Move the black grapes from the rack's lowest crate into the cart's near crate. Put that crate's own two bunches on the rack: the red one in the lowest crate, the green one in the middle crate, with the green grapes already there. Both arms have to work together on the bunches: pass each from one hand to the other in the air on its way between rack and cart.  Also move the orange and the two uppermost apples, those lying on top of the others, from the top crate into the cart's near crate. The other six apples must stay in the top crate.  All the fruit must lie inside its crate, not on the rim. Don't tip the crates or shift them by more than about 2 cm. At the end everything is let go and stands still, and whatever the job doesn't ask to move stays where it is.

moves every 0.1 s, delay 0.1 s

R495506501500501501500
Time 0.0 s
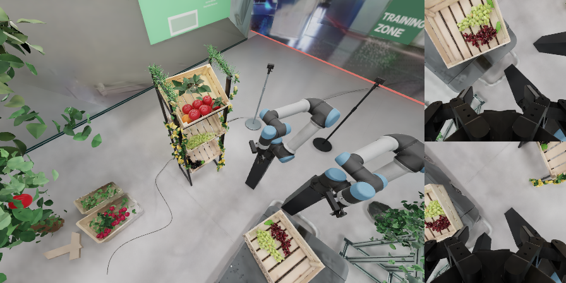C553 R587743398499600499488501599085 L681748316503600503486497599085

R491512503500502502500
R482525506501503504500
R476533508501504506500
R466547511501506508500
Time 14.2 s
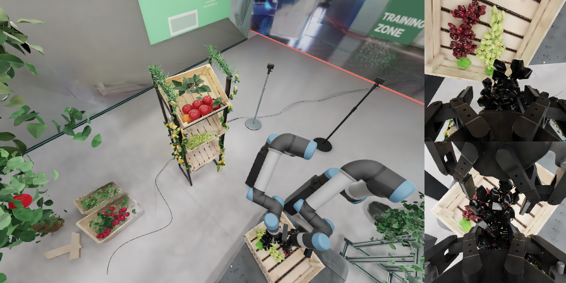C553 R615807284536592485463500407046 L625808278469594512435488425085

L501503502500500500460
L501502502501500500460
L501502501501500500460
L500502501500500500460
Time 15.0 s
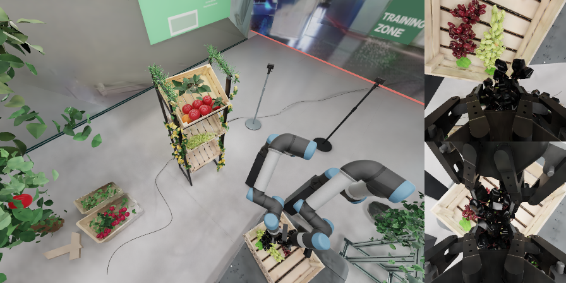C553 R614807284536592485463500407045 L625808279468594512435488425050

hold
R501499500500500499540
R501499500500500499540
R501499500500500500540
R500499500500500500532
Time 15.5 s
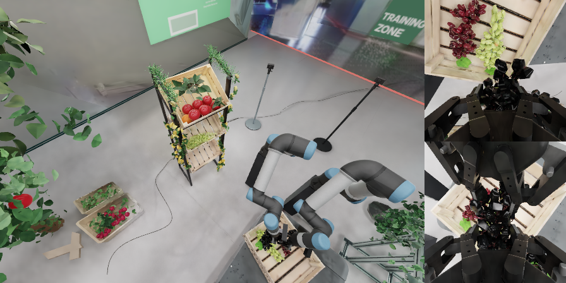C553 R615807283537592485463500407059 L625808279468594512435488425050

R500499500500500500520
R500499501500500500509
hold
hold
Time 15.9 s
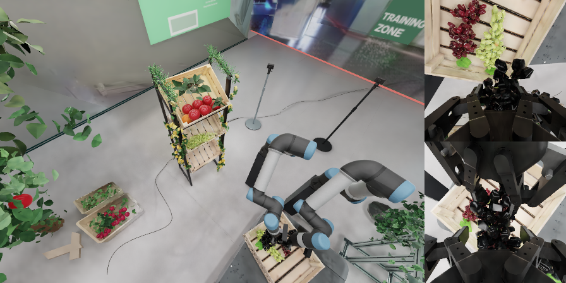C553 R615807283537592485463500407085 L625808279468594512435488425050

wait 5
R497494501
R494487502
R489473504
R485463505
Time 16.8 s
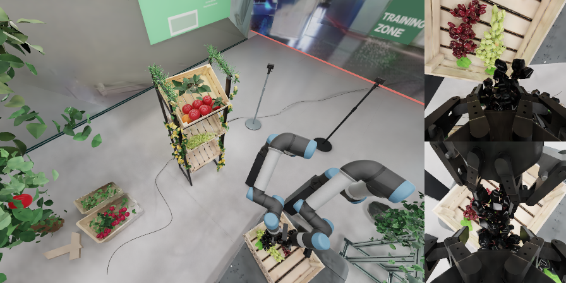C553 R614804284536592486463500407085 L625808279468594512435488425050

R479454512499500503500
R476451518497500505500
R474459536493499514500 L507503497500498499490
R473468550490498521500 L514506493500496499490
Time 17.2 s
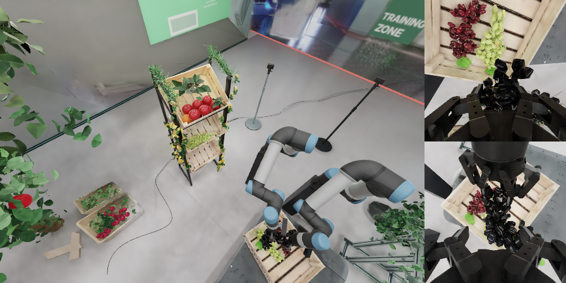C553 R607789289532593484463497407085 L625808279468594512435488425050

R475478557490498525500 L528513486500491498490
R476480552490498523500 L537517480500487498490
R481485542492499519500 L551524473500482496490
R484488535493499516500 L559527468500480496490
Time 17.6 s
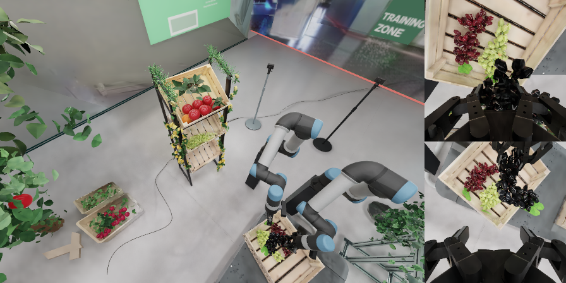C553 R598781308506596473469476408085 L635813274469595509444489418050

R489492524495499511500 L566530465501478495490
R492495518497499507500 L567531465501478495490
R495498508498500503500 L563537466501479495490
R497499503 L560543468500480496490
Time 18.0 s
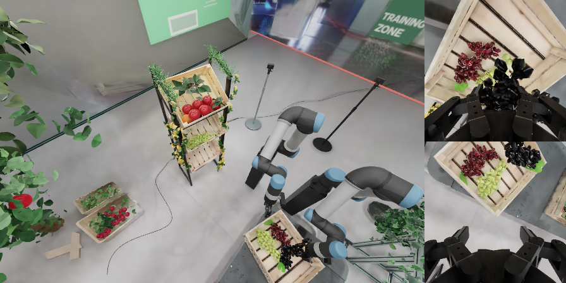C553 R595778316494594467474466409085 L657823262473596502467493406050

L545557474500485497490
L533567479500490498490
L517572486500496499490
L511568488
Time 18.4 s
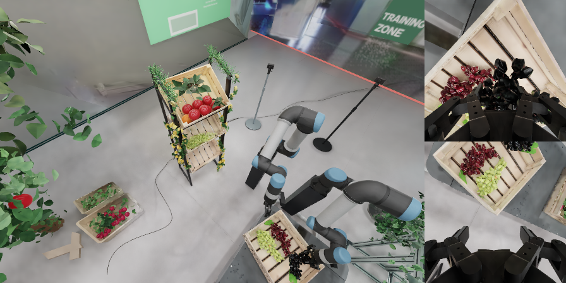C553 R594777317493594466474466410085 L672844254476597498483494402050

L505556492
L504548492
L502536495
L502532496
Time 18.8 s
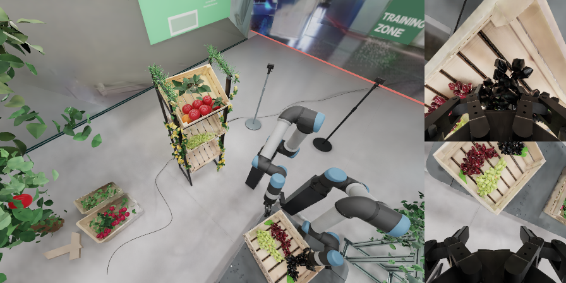C553 R594777317493594466474466410085 L674864251476597498483494402050

L501523498
L501520498
L500510498500500500528
L500505498500500500528
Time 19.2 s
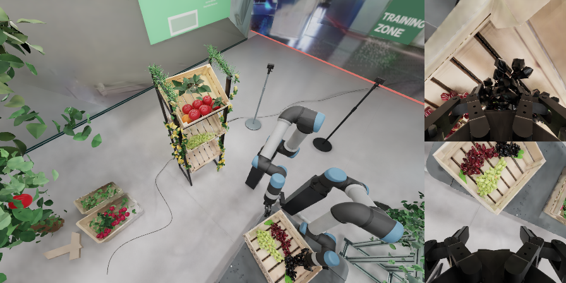C553 R594777317493594466474466410085 L674872251477597498484494402050

L500500498500500500528
L500500498499500500521
L500500498499500500509
hold
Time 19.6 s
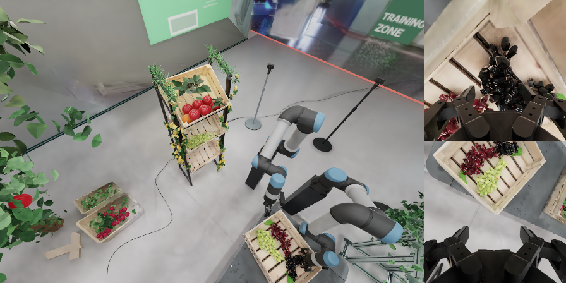C553 R594777317493594466474466410085 L674873251476597497483493402078

hold
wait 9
L502492500
L504484500
L507469500
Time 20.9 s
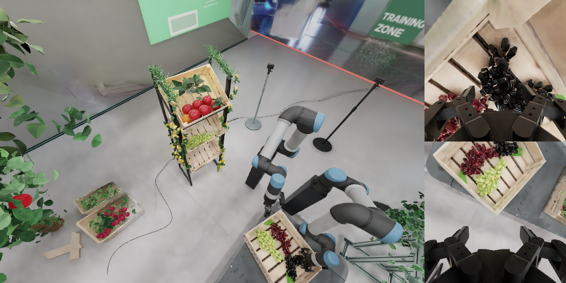C553 R594778317493594466474466410085 L675872250477597497483493402078

L508461500
L505447500
L502440500
L497434503500507499507
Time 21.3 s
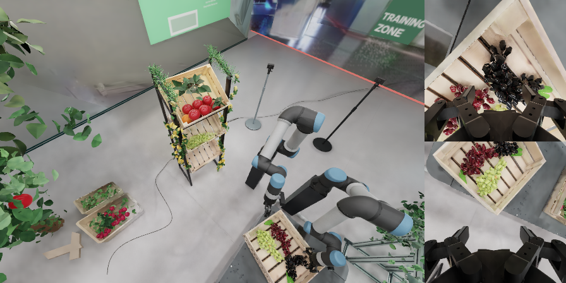C553 R594778317493594466474466410085 L677858251477597497483493402078

L493435506499514498507
L487462511497525497507
L484488514496531497500
L483510516496535496500
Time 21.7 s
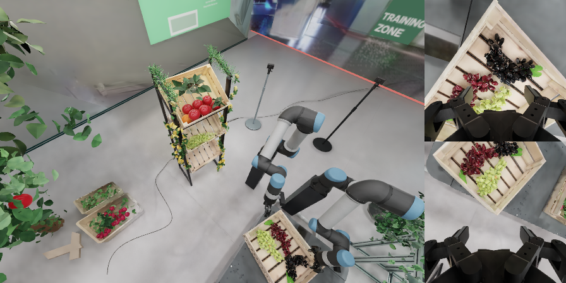C553 R594778317493594466474466410085 L674840253479598500464492407085

L483511516496535495500
L483512516496534495500
L482512516496535495500
L482512516496535495500
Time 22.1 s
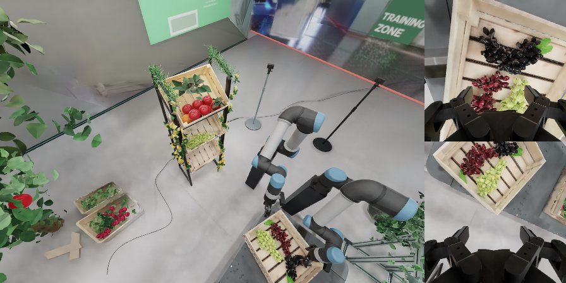C553 R594778317493594466474466410085 L668844258485599502428491431085

L482512515496535495500
L482513515496534495500
L483513515496534495500
L484512514497532496500
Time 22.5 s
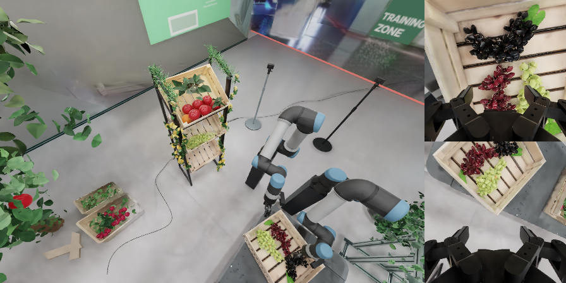C553 R594778317493594466474466410085 L662848264493600502405494468085

L485510513497529496500
L488509511498523497500
L490507509497520497500
L493505506499514498500
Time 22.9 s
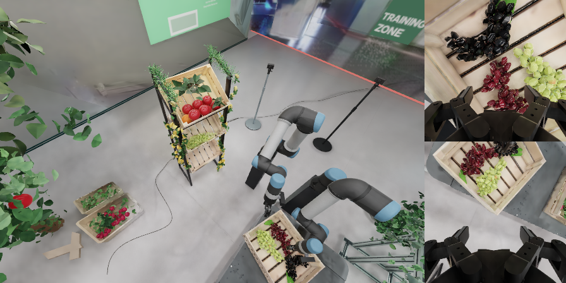C553 R594778317493594466474466410085 L657852268498600500400498502085

L495504505499510499500
L498502503500504500500
L499501502
hold
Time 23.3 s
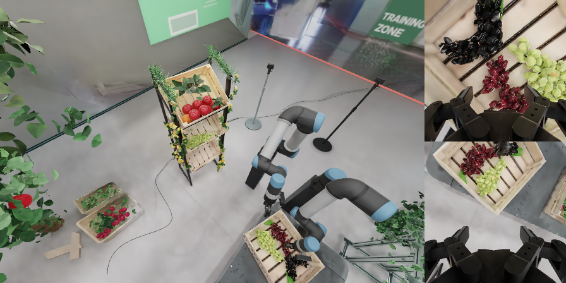C553 R594778317493594466474466410085 L656853269499600499401499513085

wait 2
L500506501
L500513501
L500527501500502500500
L500535500
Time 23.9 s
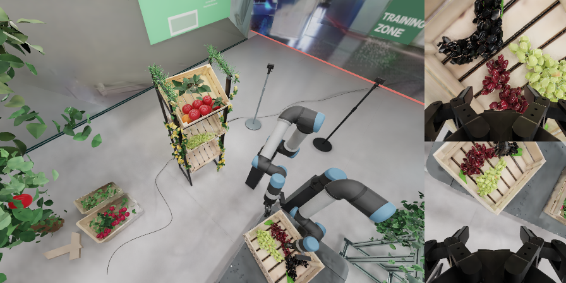C553 R594778317493594466474466410085 L656856269499600499401499513085

L500542500
L500543500500501500500
L499539499
L499534499
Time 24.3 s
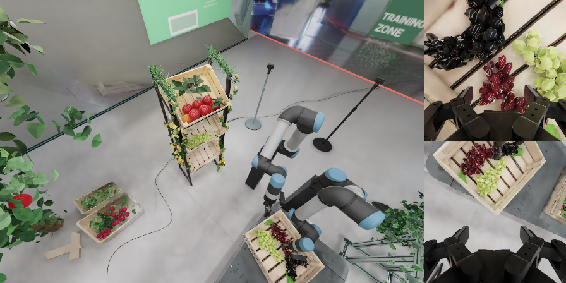C553 R594778317493594466474466410085 L656870270499600499401499515085

L499529499
L499528499
L499520499
L499513499
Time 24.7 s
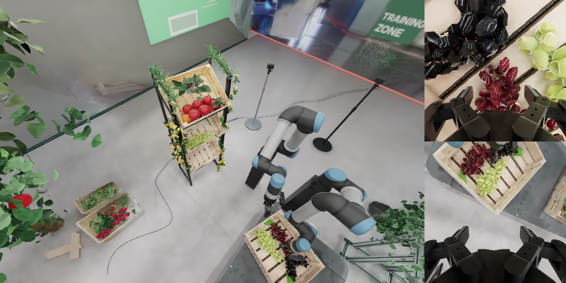C553 R594778317493594466474466410085 L656881269499600499401499516085

L499506499
L499504499
L499503499500500500460
L499502500500500500460
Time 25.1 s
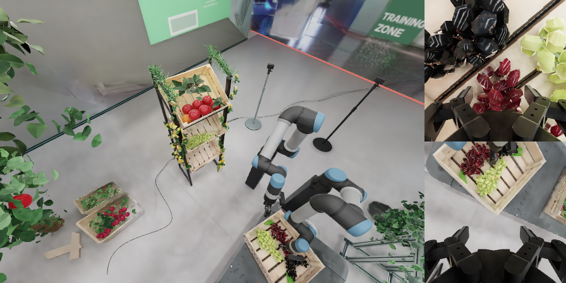C553 R594778317493594466474466410085 L656884269499600499401499516084

L499501499500500500460
L500500500500500500460
L500500500500500500460
L500499500500500500460
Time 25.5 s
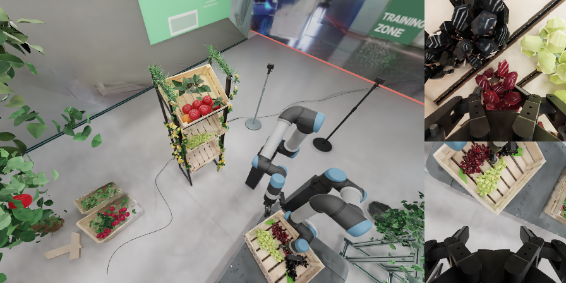C553 R594778317493594466474466410085 L656884269499600499401499516046

L499496500500500500460
L500493500500500500460
L499494499
L500496499
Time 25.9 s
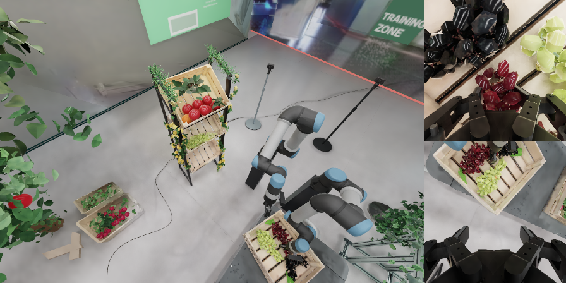C553 R594778317493594466474466410085 L656883269499600499401499516046

L499498499
hold
L499498499
L499498499
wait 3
L500491500
L500483500
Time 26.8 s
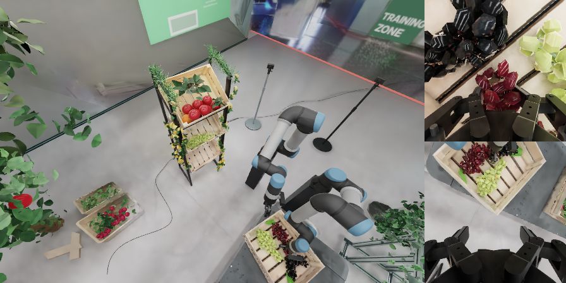C553 R594778317493594466474466410085 L656882269499600499401499516046

L500466500
L500456500
L500439500
L500430500
